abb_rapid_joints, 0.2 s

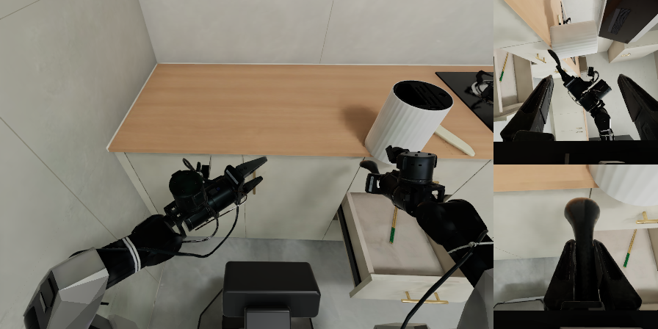R joints 4 84 -79 30 -10 5, 354 -333 230, 82 -7 -57, -10 -100 -1, 22. L joints -46 93 -72 -21 -6 -83, 291 -5 330, 61 -79 0, -11 -8 99, 74. Camera -64 20 753, 66 1 -75, 0 -100 -1
T_ROB_R: MoveAbsJ [4.0,84.1,-78.8,29.5,-9.7,4.9], vmax, fine, tool0;
T_ROB_R: g_MoveTo 21.7;
T_ROB_L: MoveAbsJ [-45.8,93.1,-72.3,-20.7,-6.3,-82.8], vmax, fine, tool0;
T_ROB_L: g_MoveTo 73.9;

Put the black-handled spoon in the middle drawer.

T_ROB_R: MoveAbsJ [0.3,82.2,-75.9,30.1,-6.7,3.4], vmax, fine, tool0;
T_ROB_R: g_MoveTo 0.0;
T_ROB_L: g_MoveTo 74.8;
